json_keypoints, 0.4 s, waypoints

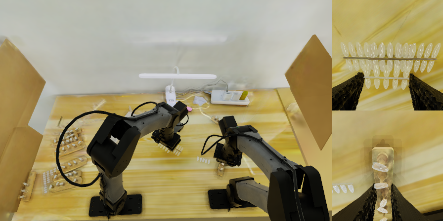R 143 -214 25, -3 0 -100, -41 -91 1, 22. L 231 26 31, -4 4 -100, -62 -79 -1, 65. Camera -104 35 828, 54 -2 -84, -5 -100 -1
{"right": {"points": [146.7, -214.2, 145.2, 151.1, -195.0, 25.0, 133.9, -233.1, 25.5]}, "left": {"points": [236.4, 21.7, 150.9, 205.2, -6.8, 30.8, 257.6, 59.7, 31.3]}}

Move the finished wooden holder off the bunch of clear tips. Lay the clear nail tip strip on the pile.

{"right": {"points": [147.0, -216.5, 138.5, 151.1, -202.3, 18.5, 138.8, -230.0, 18.6]}, "left": {"points": [243.3, 12.0, 144.8, 220.7, -15.2, 24.8, 262.9, 42.0, 24.9]}}
